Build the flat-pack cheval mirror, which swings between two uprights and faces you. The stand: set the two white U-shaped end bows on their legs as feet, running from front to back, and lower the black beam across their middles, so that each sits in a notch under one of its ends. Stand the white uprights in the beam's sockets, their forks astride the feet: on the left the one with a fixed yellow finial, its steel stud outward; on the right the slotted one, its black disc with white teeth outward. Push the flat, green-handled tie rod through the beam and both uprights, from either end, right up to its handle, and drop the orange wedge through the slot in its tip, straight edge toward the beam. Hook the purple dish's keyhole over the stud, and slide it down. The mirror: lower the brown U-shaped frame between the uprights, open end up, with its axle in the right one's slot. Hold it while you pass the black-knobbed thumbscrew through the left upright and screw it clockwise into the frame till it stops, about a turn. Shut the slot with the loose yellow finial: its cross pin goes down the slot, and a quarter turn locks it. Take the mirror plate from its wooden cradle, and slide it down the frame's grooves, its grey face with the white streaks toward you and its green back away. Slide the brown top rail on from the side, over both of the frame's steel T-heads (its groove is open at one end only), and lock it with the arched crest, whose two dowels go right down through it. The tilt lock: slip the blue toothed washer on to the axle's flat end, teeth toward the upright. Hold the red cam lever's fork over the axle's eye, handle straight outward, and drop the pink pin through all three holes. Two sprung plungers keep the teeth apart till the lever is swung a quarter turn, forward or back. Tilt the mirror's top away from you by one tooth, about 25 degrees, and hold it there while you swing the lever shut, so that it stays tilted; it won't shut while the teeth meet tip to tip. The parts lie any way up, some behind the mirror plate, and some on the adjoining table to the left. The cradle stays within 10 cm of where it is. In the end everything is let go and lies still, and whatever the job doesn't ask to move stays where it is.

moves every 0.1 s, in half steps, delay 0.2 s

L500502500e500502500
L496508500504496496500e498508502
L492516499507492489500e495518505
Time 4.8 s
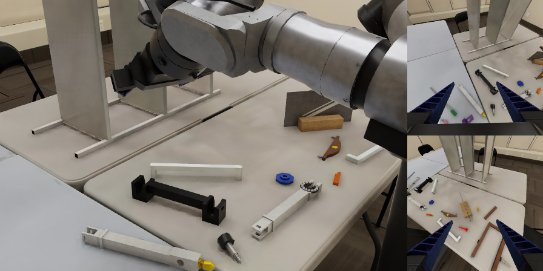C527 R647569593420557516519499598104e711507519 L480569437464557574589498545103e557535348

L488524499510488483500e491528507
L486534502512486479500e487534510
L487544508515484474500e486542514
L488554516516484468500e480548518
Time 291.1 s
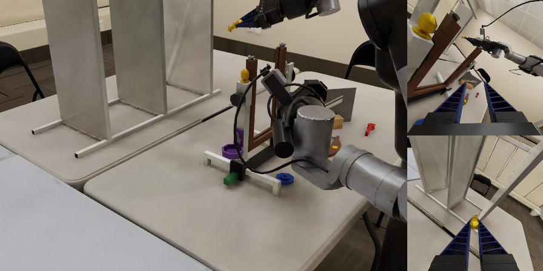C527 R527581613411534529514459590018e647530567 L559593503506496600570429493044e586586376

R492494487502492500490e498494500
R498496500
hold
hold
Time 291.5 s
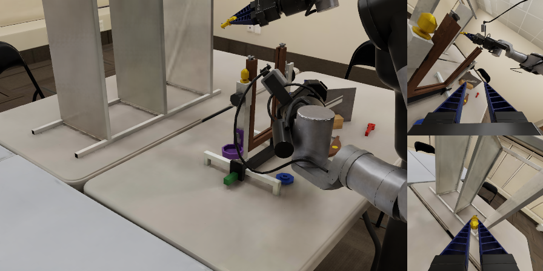C527 R523577606407532520503455589018e645527567 L559593503506496600570429493044e586586376

hold
R493492493502498502490e500502500
R481478472504488504490e496496500
R464462436507474505490e488488499
R452448403509462507490e482480498
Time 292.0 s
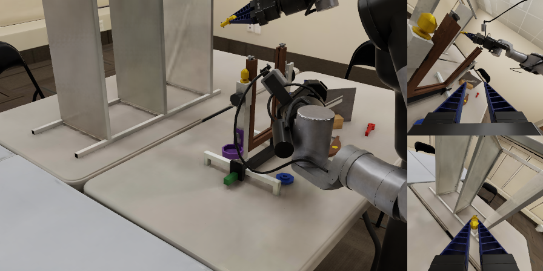C527 R522576605407531518502454589018e644526566 L559593503506496600570429493044e586586376

R451444377513452505490e475474497
R461448354516444500490e473468495
R477456342518438496490e471464493
R501472337519436488490e471458489
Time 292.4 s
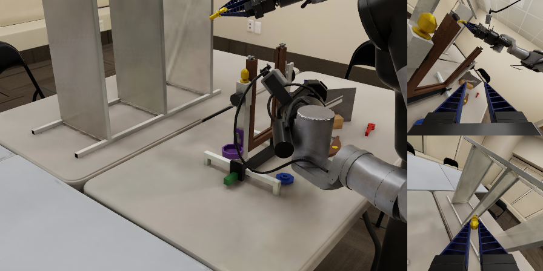C527 R513565584404528492478447582018e641522566 L559593503506496600570429493044e586586376

R527490350522438481490e472454487
R549508367527440475490e474452485
R568524393530444466490e474452483
R580530426532450462490e478454480
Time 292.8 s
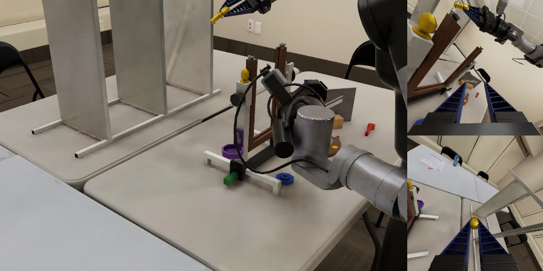C527 R514561555417539459444441558018e636514564 L559593503506496600570429493044e586586376

R586532462532460462490e482456480
R585528490532470464490e488458481
R579520507532478466490e492462481
R566512514527484473490e492468483
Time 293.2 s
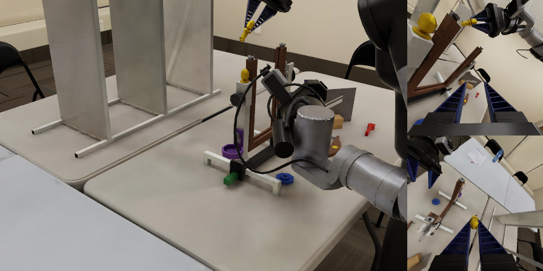C527 R534568539454572447412455515018e631504560 L559593503506496600570429493044e586586376

R548506516520488480490e494478487
R529506511513494486490e495488493
R508502503505498495490e498496496
hold
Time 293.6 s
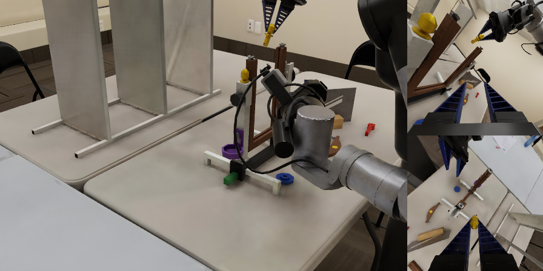C527 R546571542474587458404471499018e630498557 L559593503506496600570429493044e586586376

hold
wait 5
R515510490503498490490e490500497
R548530476512494468490e468498488
R569540474521490453490e453496479
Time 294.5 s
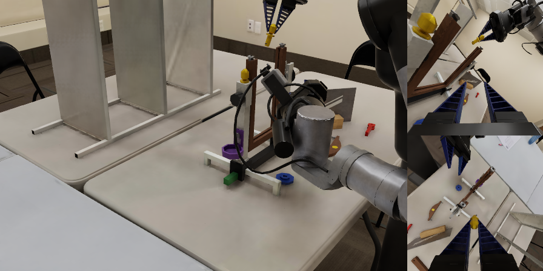C527 R547571542477588459403474498018e629497556 L559593503506496600570429493044e586586376

R554526484520492463490e460498483
R520508496510496485490e483500492
hold
hold
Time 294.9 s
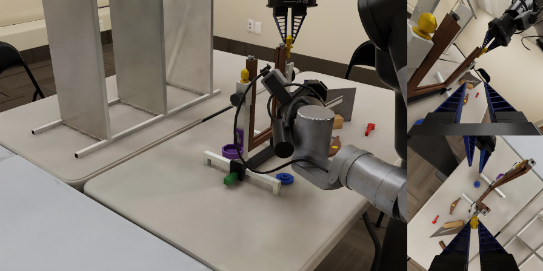C527 R558578538502595469400499492018e622497554 L559593503506496600570429493044e586586376

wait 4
R500504498
R500506498
R500508496
R498508496498500500490e501520510
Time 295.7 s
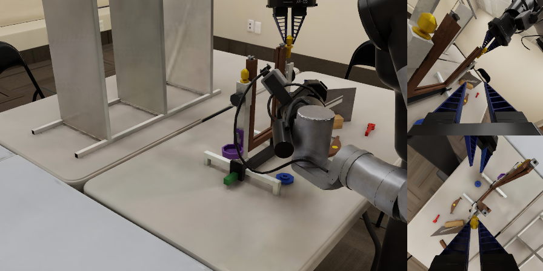C527 R558578538503595470400501491018e621497554 L559593503506496600570429493044e586586376

R498510496e499522510
R498506496
R498504498
hold
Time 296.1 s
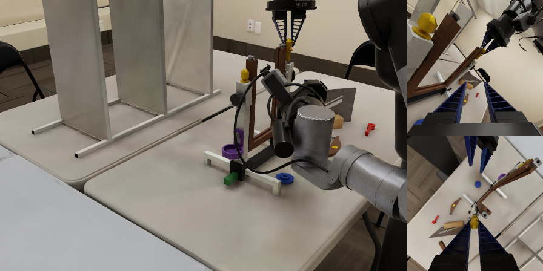C527 R558580537504595470400501491018e621500555 L559593503506496600570429493044e586586376

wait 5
R500500500
hold
R500502500
R500506502
R502508500
R502508500
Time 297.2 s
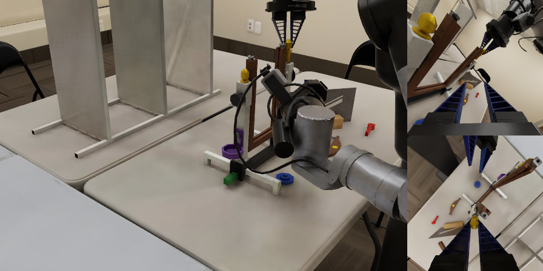C527 R558580537503595470400501491018e621500555 L559593503506496600570429493044e586586376

R502508502
R500506502
R500506500
R500508500
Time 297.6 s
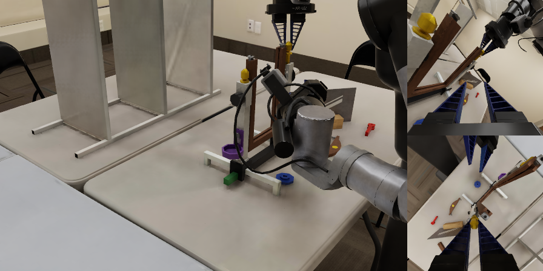C527 R558582537503595470400500491018e621501555 L559593503506496600570429493044e586586376

R502510502
R502508502
R502510502
R500508500
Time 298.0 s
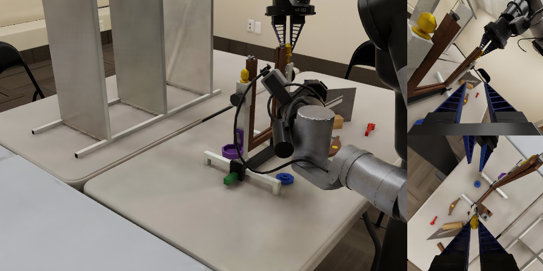C527 R558583537503595470400500491018e621501555 L559593503506496600570429493044e586586376

R500506500
R502506500
R502508500
R500508500
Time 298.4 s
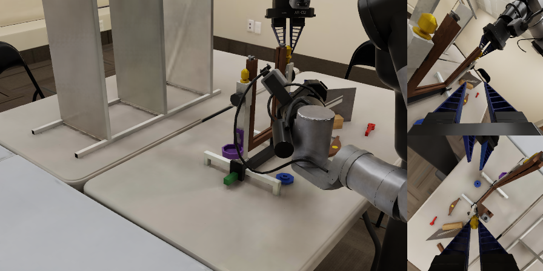C527 R558585537503595470400500491018e621502555 L559593503506496600570429493044e586586376

R500508502
R500508500
R500508502
R502506500
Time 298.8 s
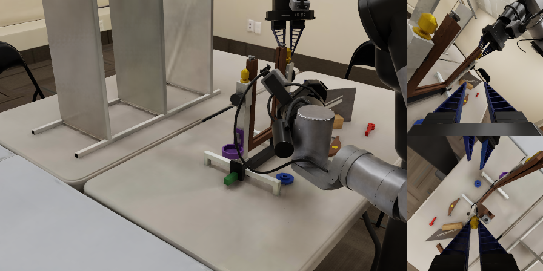C527 R558586537503595470400500491018e621502556 L559593503506496600570429493044e586586376

R502506500
R500506500
R500508502
R500508502
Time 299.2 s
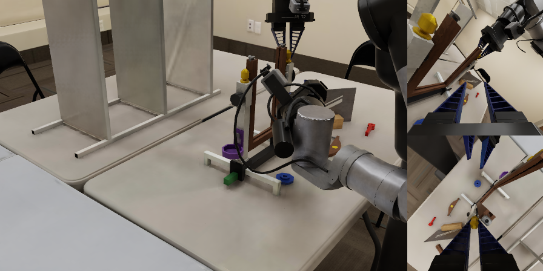C527 R558587537503595470400500491018e620503556 L559593503506496600570429493044e586586376

R502504502
R500500500
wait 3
R500500500500516500490
R500500500500534500490
R502500502500538500490
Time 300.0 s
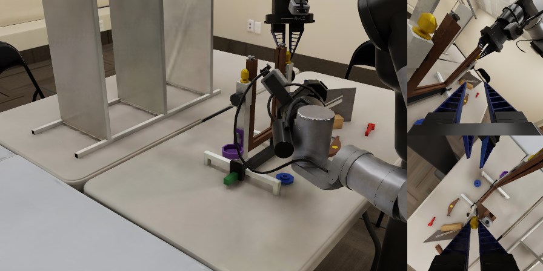C527 R558588537502595470400500494018e621503556 L559593503506496600570429493045e586586376

R502500500500536500490
R500500500500536500490e523506511
R500500502500536500490e524510513
R502500498498536500490
